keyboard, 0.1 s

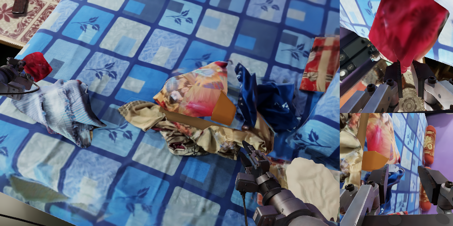R 213 758 263, -22 47 86, 6 -87 49, 41. L -518 788 587, -10 63 77, -45 66 -60, 12. Camera 1076, 0 89 45, 100 0 0

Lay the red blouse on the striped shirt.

L> f14 x12
